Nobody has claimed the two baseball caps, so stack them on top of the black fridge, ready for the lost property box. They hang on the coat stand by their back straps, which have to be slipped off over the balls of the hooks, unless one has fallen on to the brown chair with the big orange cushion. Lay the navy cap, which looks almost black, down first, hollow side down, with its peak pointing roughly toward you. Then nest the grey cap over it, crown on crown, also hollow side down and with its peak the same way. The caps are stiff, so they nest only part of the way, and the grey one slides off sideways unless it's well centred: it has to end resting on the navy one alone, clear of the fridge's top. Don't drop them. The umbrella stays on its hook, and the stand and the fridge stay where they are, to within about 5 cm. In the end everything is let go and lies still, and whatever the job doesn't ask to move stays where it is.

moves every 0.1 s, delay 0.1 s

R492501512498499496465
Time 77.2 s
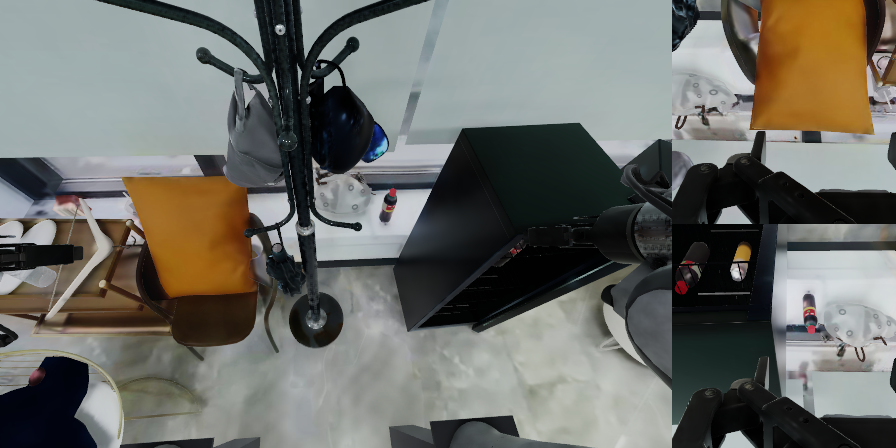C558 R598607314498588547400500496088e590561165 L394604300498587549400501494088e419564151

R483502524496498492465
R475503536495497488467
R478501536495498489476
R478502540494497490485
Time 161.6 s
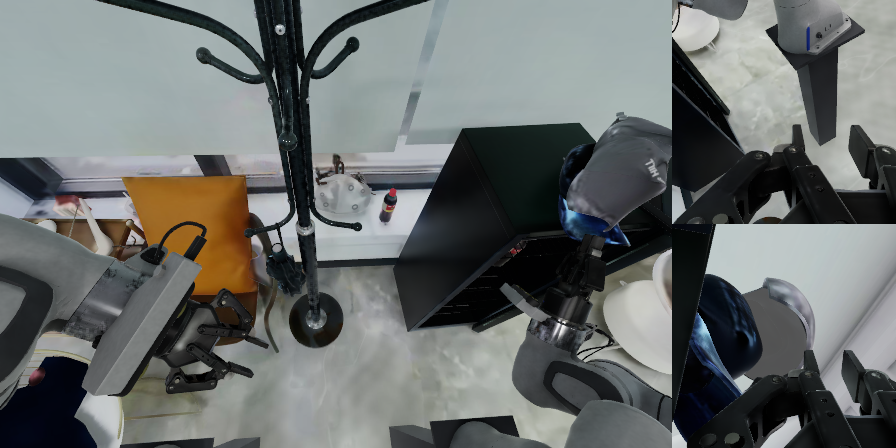C558 R633617321526437574467423446025e655579192 L476616264574564479458519411038e417554161

hold
hold
hold
hold
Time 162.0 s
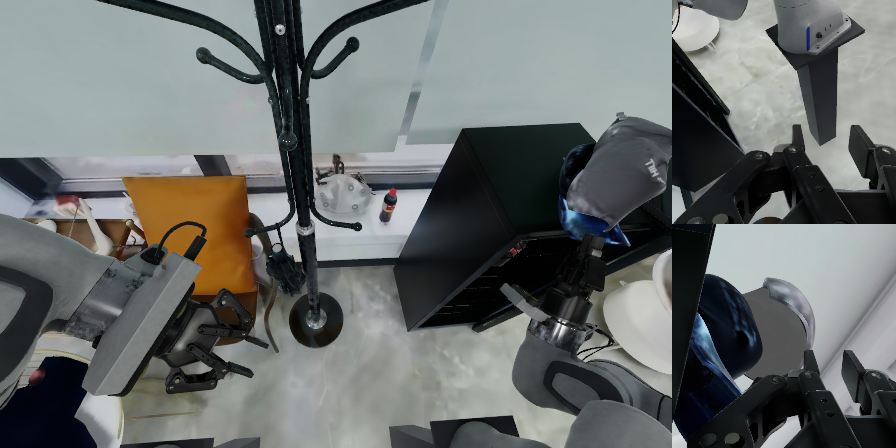C558 R633617321526437574467423446025e655579192 L476616264574564479458519411038e417554161

done
